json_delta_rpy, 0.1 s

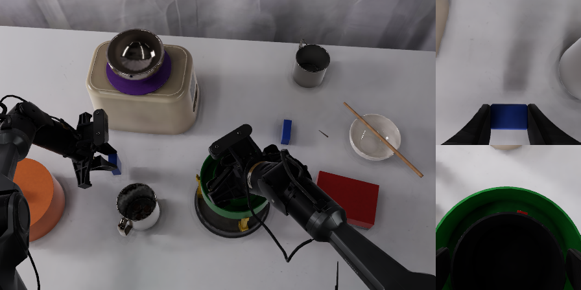R 341 -9 165, 40 30 -87, 60 -80 0, 98. L 392 268 74, 9 -52 -85, -98 -18 0, 29. Camera 5 6 981, 43 3 -90, 7 -100 0

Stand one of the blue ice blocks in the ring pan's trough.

{"right": {"position": {"x": 0.9, "y": -1.0, "z": 12.4}, "rotation": {"roll": 0.0, "pitch": 0.1, "yaw": -0.1}, "grip": 1.00}, "left": {"position": {"x": -3.2, "y": -9.1, "z": 13.4}, "rotation": {"roll": 0.4, "pitch": -0.5, "yaw": 0.7}, "grip": 0.00}}
